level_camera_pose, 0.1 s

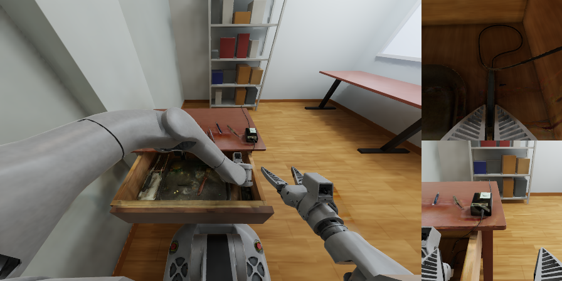R 284 433 293, 1 36 93, 100 0 -1, 119. L 142 682 472, 4 78 62, 100 0 -6, 8. Base. Camera 513, -1 67 74, 100 1 0
R571608323501536593600500499119 L536670368504578562600500494008 B500500500

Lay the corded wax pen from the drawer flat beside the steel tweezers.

L535670368504578562600500494000
